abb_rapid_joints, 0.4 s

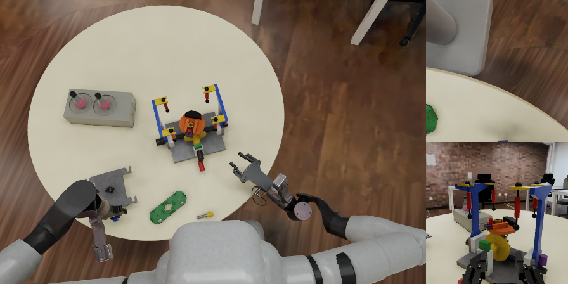R joints 14 65 -75 -109 33 -44 -18, 350 -102 145, 72 68 12, 69 -73 0, 37. L joints 9 92 17 -125 29 -40 -63, 230 333 58, -6 -1 -100, -16 99 0, 14. Camera 63 -4 1176, 33 -2 -94, -11 -99 -2
T_ROB_R: MoveAbsJ [14.2,64.9,-74.9,-109.3,32.8,-44.4,-17.9], vmax, fine, tool0;
T_ROB_R: g_MoveTo 37.1;
T_ROB_L: MoveAbsJ [9.4,91.8,16.9,-124.7,28.7,-40.0,-63.3], vmax, fine, tool0;
T_ROB_L: g_MoveTo 14.1;

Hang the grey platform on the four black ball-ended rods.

T_ROB_R: g_MoveTo 37.4;
T_ROB_L: MoveAbsJ [14.6,95.0,12.0,-125.3,28.7,-38.7,-60.6], vmax, fine, tool0;
T_ROB_L: g_MoveTo 0.0;
